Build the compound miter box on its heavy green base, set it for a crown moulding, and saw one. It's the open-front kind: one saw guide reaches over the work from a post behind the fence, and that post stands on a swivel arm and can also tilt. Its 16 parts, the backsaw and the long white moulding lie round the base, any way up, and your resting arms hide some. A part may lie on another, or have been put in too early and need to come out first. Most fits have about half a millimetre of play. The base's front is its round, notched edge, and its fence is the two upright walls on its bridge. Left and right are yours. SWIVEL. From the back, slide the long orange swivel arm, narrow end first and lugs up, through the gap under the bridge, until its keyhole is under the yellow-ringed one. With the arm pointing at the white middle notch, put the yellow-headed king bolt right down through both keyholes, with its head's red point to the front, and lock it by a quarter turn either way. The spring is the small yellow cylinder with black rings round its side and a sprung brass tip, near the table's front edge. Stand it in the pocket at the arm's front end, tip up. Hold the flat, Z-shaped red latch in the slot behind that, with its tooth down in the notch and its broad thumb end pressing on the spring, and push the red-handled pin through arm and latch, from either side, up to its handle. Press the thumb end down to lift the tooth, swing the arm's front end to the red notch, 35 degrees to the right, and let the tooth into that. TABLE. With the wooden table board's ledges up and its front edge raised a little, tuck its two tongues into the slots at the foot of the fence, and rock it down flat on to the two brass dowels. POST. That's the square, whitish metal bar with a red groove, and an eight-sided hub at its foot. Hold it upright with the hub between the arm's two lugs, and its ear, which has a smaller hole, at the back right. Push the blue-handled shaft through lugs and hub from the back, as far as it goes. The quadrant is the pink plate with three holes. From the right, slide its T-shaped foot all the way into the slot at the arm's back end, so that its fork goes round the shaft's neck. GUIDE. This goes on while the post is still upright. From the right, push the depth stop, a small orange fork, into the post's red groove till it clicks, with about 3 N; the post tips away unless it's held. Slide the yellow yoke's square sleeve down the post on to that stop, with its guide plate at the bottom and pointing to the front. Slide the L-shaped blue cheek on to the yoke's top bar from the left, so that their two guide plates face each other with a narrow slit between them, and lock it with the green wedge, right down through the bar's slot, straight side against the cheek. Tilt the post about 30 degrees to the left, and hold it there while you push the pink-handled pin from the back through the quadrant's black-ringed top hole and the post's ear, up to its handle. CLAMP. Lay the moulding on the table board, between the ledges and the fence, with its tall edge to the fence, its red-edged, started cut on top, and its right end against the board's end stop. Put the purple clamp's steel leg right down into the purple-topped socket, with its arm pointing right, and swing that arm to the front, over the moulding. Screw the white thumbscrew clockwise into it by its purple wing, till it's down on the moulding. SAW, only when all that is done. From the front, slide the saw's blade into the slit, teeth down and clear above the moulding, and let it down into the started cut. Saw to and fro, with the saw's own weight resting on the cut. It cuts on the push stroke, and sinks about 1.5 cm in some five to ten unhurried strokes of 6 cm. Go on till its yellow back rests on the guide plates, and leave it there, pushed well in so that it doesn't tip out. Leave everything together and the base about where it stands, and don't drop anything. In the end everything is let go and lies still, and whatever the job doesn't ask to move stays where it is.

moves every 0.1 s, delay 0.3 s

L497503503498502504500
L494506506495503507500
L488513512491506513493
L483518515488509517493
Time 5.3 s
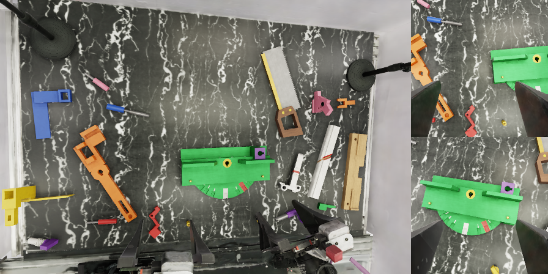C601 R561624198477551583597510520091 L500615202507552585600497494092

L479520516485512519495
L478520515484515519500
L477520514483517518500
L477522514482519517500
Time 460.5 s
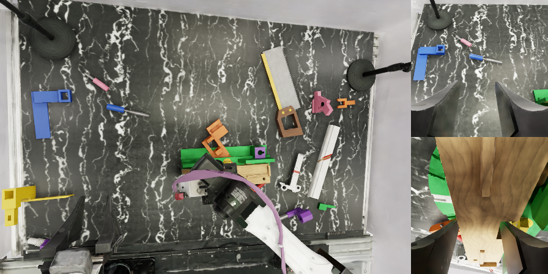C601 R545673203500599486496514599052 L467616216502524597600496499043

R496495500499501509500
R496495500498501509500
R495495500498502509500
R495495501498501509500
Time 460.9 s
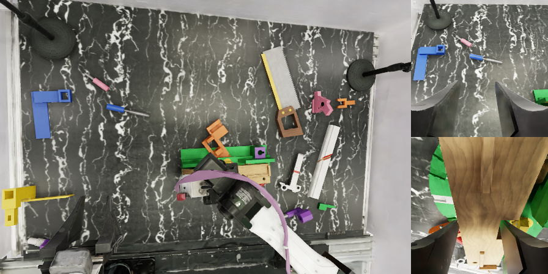C601 R545673203495599486496514599052 L467616216502524597600496499043

R495495500498501509500
R495496500499501509500
R495496500499501509500
R495496500499501509500
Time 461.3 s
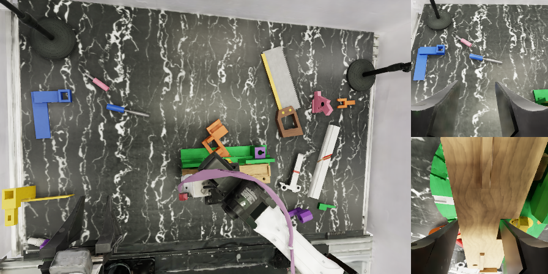C601 R545673203491598485496515599052 L467616216502524597600496499043

R495496501498501509500
R495496500498501509500
R495496500498501508500
R495497500499501506500
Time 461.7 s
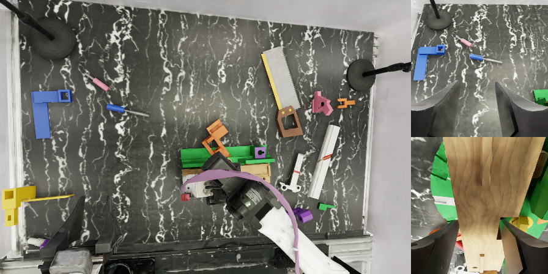C601 R545672203487598485496514599052 L467616216502524597600496499043

R495496500499501505500
R495497500499500505500
R495497500499500505500
R496497500499500504500
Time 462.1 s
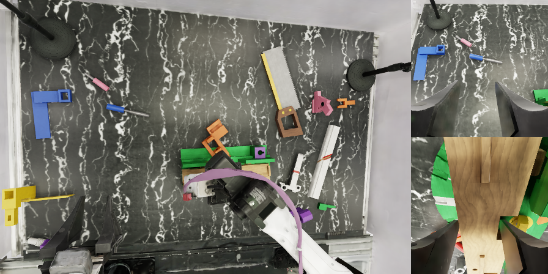C601 R545672203484598485497515599052 L467616216502524597600496499043

R496497500
R498497499
R499498499
R500498499
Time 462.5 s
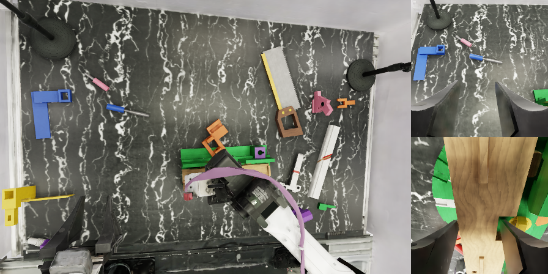C601 R544672204481597484496516599052 L467616216502524597600496499043

R501498499
R501498499
R501498499
R501498500
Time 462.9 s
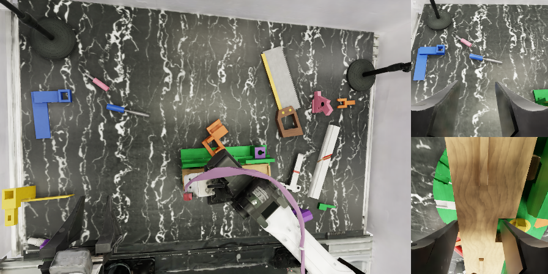C601 R544672204480597484496516599052 L467616216502524597600496499043

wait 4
R501497501
R501496501
R500496501
R500496501
R500496500
R500496501
R500496501
R501496501
R501497500
R502499499
hold
hold
hold
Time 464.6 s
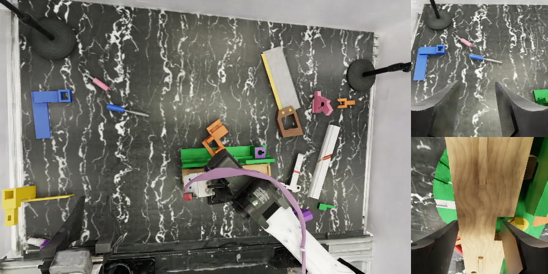C601 R544671204479597484496515599052 L467616216502524597600496499043

R501500500501500499460
R501500501501500499460
R501501501501500499460
R501501502501500500460
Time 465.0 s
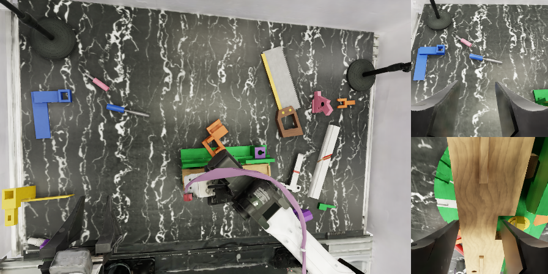C601 R544671203479596484496516599042 L467616216502524597600496499043

R501501502501500500460
hold
hold
hold
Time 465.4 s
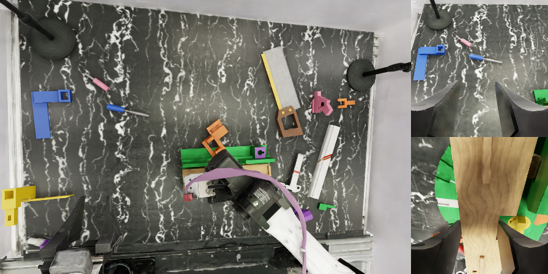C601 R544671203480597484496516599042 L467616216502524597600496499043

hold
R500500500
R501500500
R502500500
R502500500
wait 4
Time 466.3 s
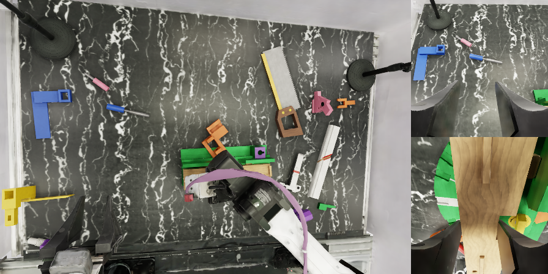C601 R545671203480597485496515599042 L467616216502524597600496499043

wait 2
R501501501
R501501502
R501501504
R501501505
R500501506
R500501508
R500501509
R500501511
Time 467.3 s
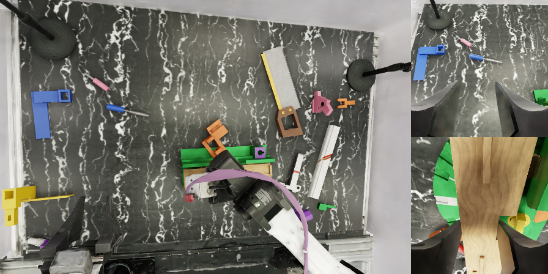C601 R545671204480597485496515599042 L467616216502524597600496499043

R499501510
R499501510
R499502509
R499502510
R499502510
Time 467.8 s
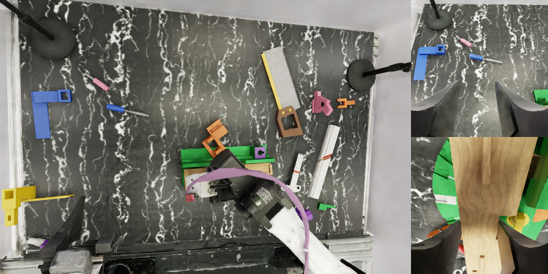C601 R545671204480597484495515599042 L467616216502524597600496499043

R498502509
R499502507
R499501505
R499501503
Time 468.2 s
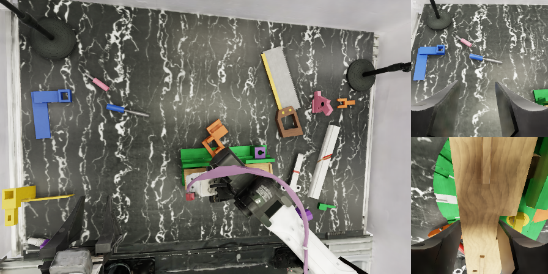C601 R545671205480596482495517598042 L467616216502524597600496499043

R499501503
R499501503
R499501503
R499501502
R499501502
R499501502
R499501502
R499501502
R499501502
R499501502
R499501502
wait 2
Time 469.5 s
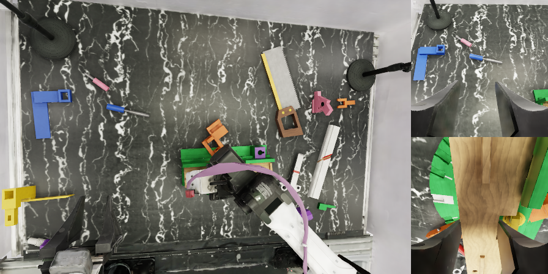C601 R545671206480596483497517599042 L467616216502524597600496499043

hold
R499501502
R499502503502500499490
R499503503503500499490
R499503503504500500490
R499503503505500500490
R499504503506500500490
R499504503507500500490
R499504503508500500490
R499505503508500500490
R499505503508500500490
R499505504508500500490
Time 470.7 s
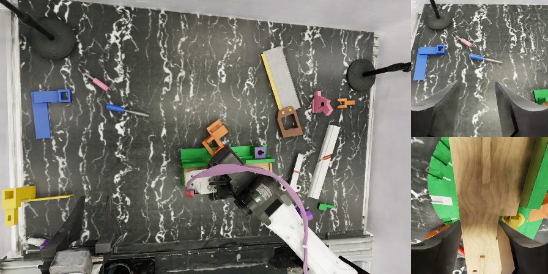C601 R545671206480597485497514599042 L467616216502524597600496499043

R499505504508500500490
R499505504508500500490
R499505504508500500490
R499505504508500500490
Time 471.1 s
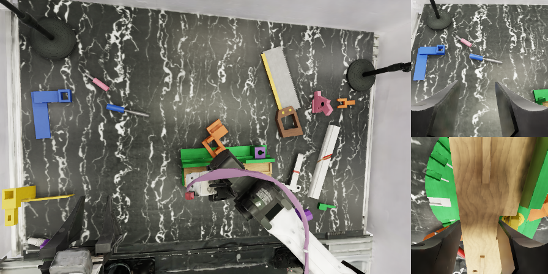C601 R545672205480597489497510599042 L467616216502524597600496499043

R499506503508500500490
R499506504508500500490
R499506504508500500490
R499505504507500500490
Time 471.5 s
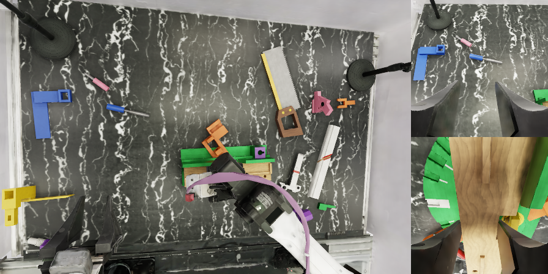C601 R545672205480598493497507600042 L467616216502524597600496499043

R499505504506500500490
R499505504505500500490
R499505504505499500490
R499505503505499500490
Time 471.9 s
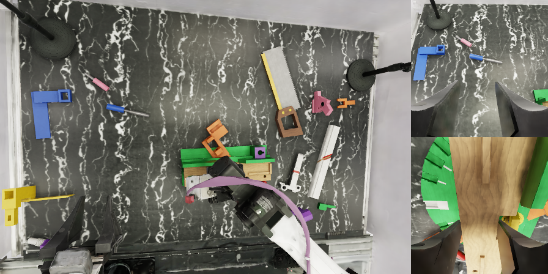C601 R545672205480598496497504600042 L467616216502524597600496499043

R499505503505499500490
R499505503505500500490
R499504504504500500490
R499504504504499500490
R499504503504499500490
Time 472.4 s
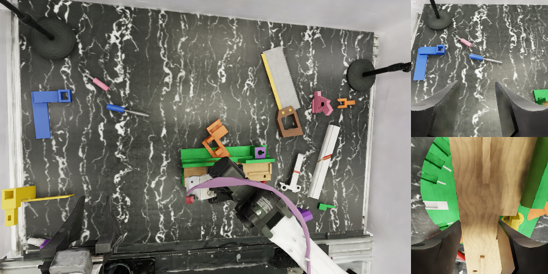C601 R545672205480598496497503600042 L467616216502524597600496499043

R499504503504499500490
R499504503504500500490
R499504503504499500490
R499504504504499500490
R499504504503500500490
R499504503503500500490
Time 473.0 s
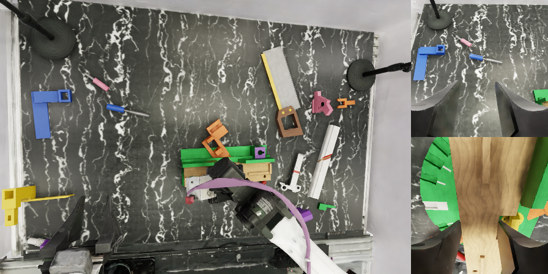C601 R545673205480598497497502600042 L467616216502524597600496499043

R499504503503499500490
R499503502501499500490
R500502501499500500490
hold
hold
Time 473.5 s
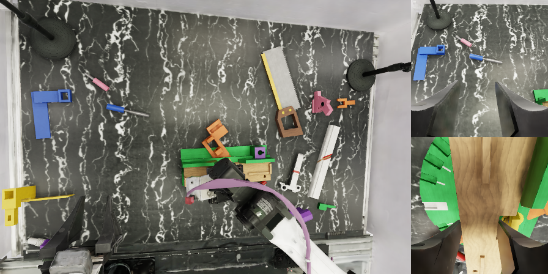C601 R545673205480598498497502600042 L467616216502524597600496499043

R499501501499500500514
R499501501499499500511
R499501501499500500510
R500501496497500500500
R500501496497500500500
R500501496
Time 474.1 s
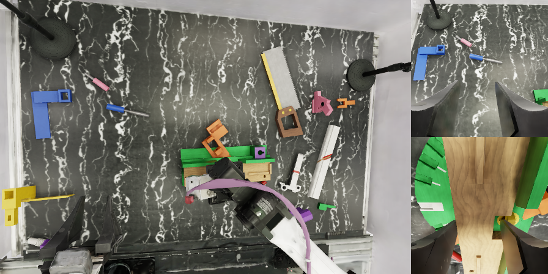C601 R545673207480598499496500600053 L467616216502524597600496499043

R501493496
R502486496
R503476497
R505468496
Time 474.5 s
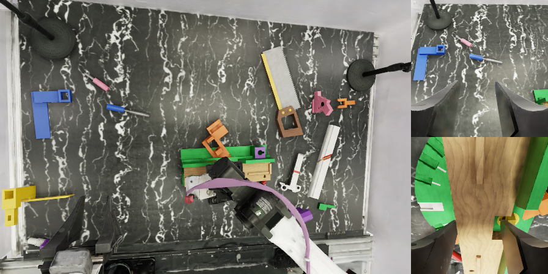C601 R545673206480598498496501600052 L467616216502524597600496499043

R505473496
R505481495
R505487494
R505489494
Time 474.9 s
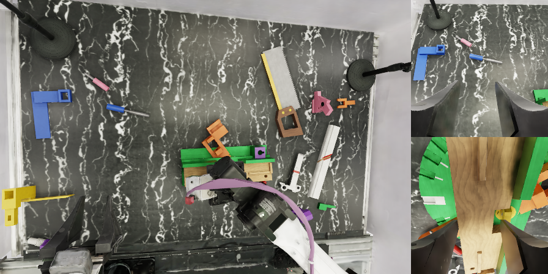C601 R545668207479598498496502600052 L467616216502524597600496499043

R505489494
R505489494
R505489494
R505490494
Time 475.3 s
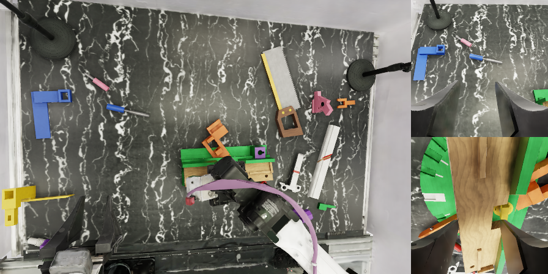C601 R545667207479598498496502600052 L467616216502524597600496499043

R505492494
R504494493
R501498492
R501503491497500498500
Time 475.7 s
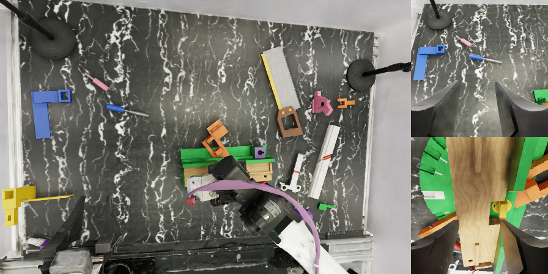C601 R546665208479598500496500600052 L467616216502524597600496499043

R501506492497500498500
R500506493497500498500
R500505495
R500505496
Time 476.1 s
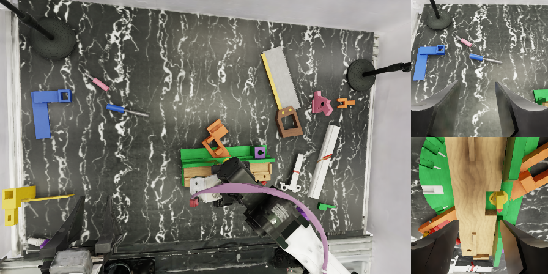C601 R546663208479598500497499600052 L467616216502524597600496499043

R499505497
R498505498
R498505498
R498505498
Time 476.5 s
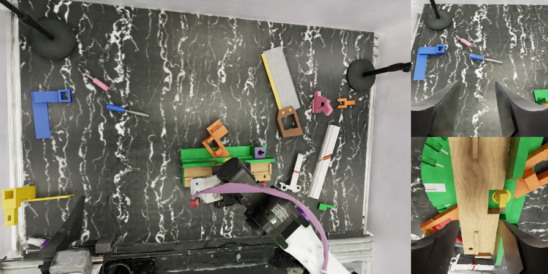C601 R547663207480598499497500600052 L467616216502524597600496499043

R499505499
R499504499
R500504500
R500502500
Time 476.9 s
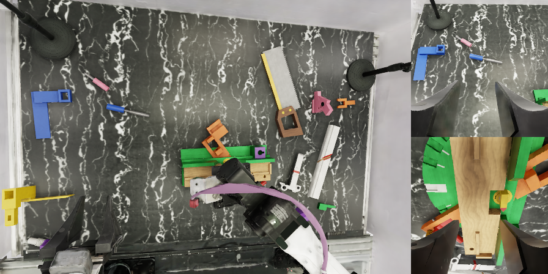C601 R547663207480598499497500600052 L467616216502524597600496499043

hold
hold
hold
R506492505500504501500
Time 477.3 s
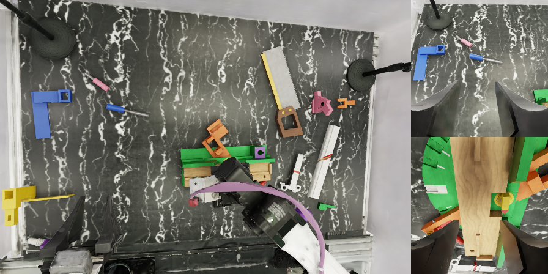C601 R547664207480598498497501600052 L467616216502524597600496499043

R513485509500508500500
R526481516500516500506
R536479522501522500506
R532483519501519500505
R535483517502521500500
R536481515503522500500
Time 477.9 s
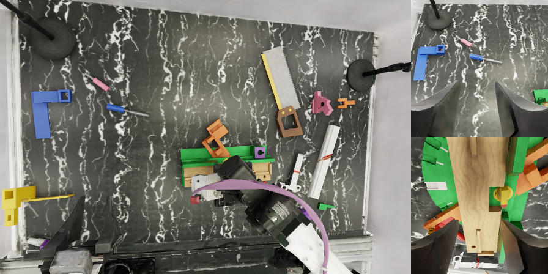C601 R550663209481598498506503600057 L467616216502524597600496499043

R542481516503525499500
R549482517503528499500
R553485517503529498500
R553488513503529497500
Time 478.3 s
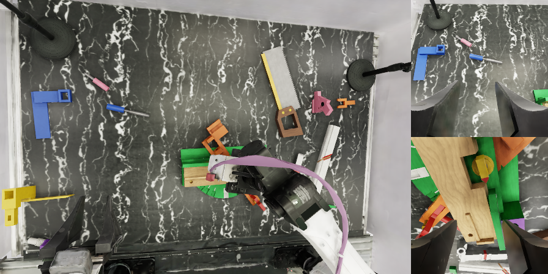C601 R559661214481598501526504596057 L467616216502524597600496499043

R550489511503528497500
R549490511504529498500
R549491510505529498500
R550492510505529498500
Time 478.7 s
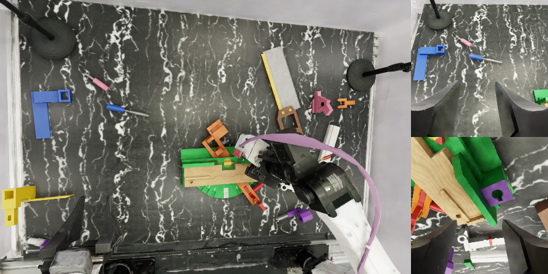C601 R574660217483598504552505585057 L467616216502524597600496499043

R548492509506529498500
R547492510506529498500
R547494508506529497500
R547495507506529497500
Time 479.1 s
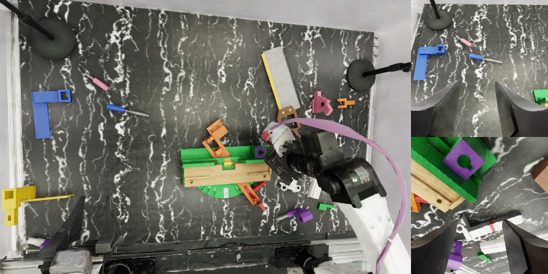C601 R587660218486599507573506568057 L467616216502524597600496499043

R547497504507529497500
R547497503507529497500
R547497502507529496500
R547497503507529496500
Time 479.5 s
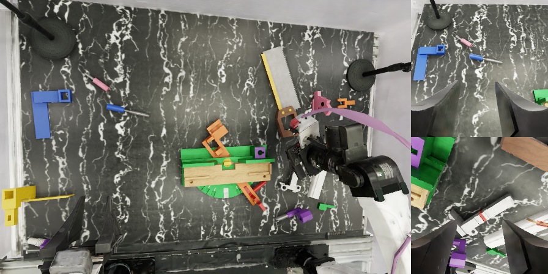C601 R599661218490599509589505545057 L467616216502524597600496499043

R546499501507529496500
R546501498507529496500
R545503497507529496500
R543502497507527495500
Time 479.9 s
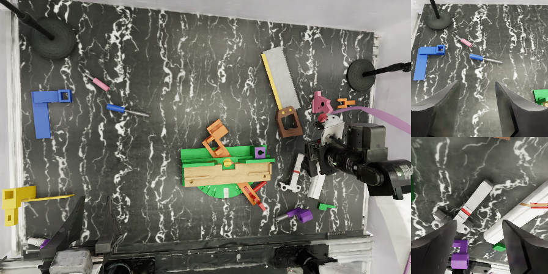C601 R611663216494599512598504519057 L467616216502524597600496499043

R534500500507521495500
R529500501506518495500
R525500501506515495500
R524501499506514496500
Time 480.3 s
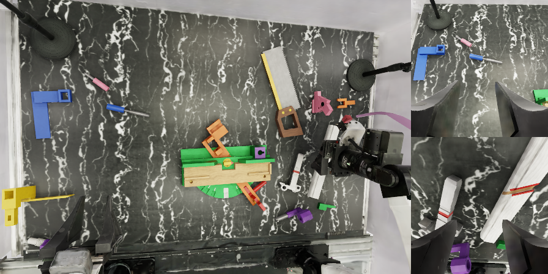C601 R621666213499599513600502494057 L467616216502524597600496499043

R523500499506513495500
R521499500506510495500
R518499502506508495500
R517500502505507495500
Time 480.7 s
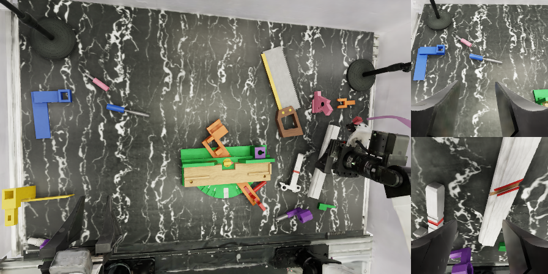C601 R625669212500599514598502481057 L467616216502524597600496499043

R517501502505507495500
R517501502505507495500
R516500501505506495500
R514498501504504495500
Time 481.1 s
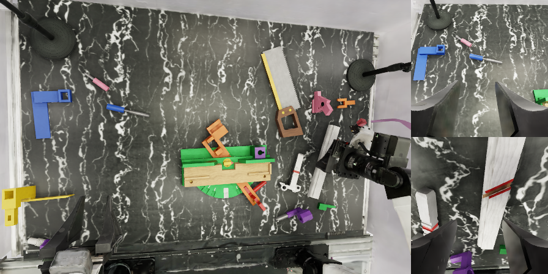C601 R627671212502599515597502476057 L467616216502524597600496499043

R513496502504503495500
R512495502504503495500
R512495502504503495500
R512494502504503495500
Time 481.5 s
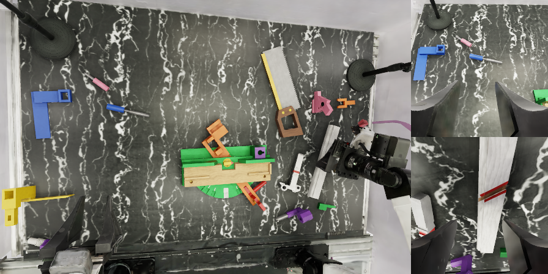C601 R628672212502599515596502473057 L467616216502524597600496499043

R510495501503502496500
R507495501503501497500
R503497501
hold
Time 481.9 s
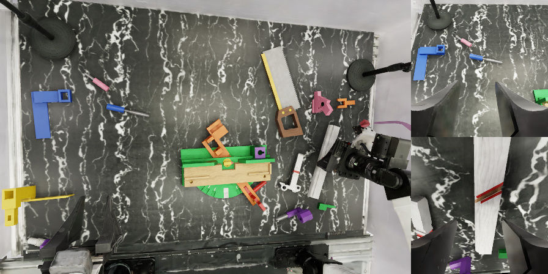C601 R630671212505598517596500472057 L467616216502524597600496499043

hold
hold
hold
hold
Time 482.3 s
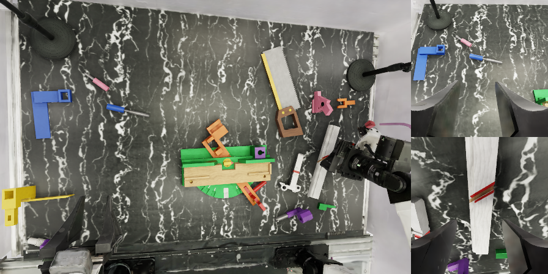C601 R631670212507598519596499471057 L467616216502524597600496499043

hold
hold
R499501499
R499501498
R499500497
R500500498
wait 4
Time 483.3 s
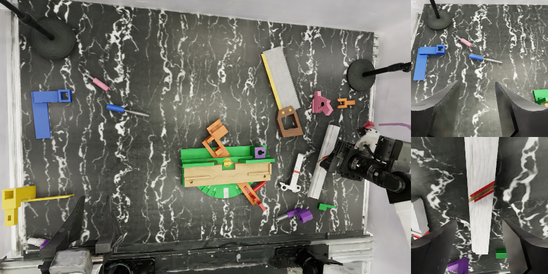C601 R631671212507598519596498471057 L467616216502524597600496499043

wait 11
R501508501500501500500
R502514503
R502515503
R502518505
R501520505
R501522505
R500520503
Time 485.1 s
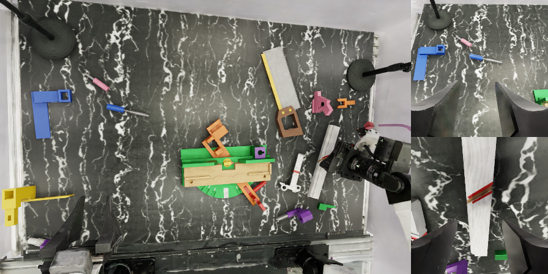C601 R632672212507598519596499471057 L467616216502524597600496499043

R501520504
R501519504
R501521503
R500522502
